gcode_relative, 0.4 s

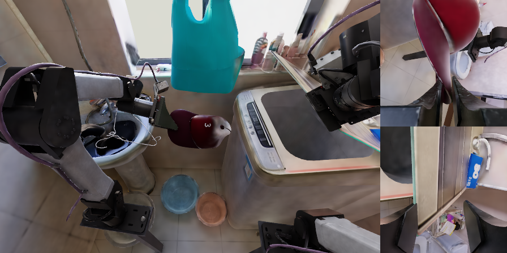R 227 -327 756, 65 -40 -65, 13 -78 61, 61. L 272 127 625, 10 -93 -35, -53 -35 77, 12. Camera -107 5 1034, 68 11 -73, 13 -99 -3

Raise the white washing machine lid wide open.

T1 G91 G1 X1.5 Y-24.5 Z29.8 A3.1 B-4.5 C2.0 S59.9
T2 G91 G1 X0.0 Y0.0 Z0.0 A0.0 B0.0 C0.0 S0.0
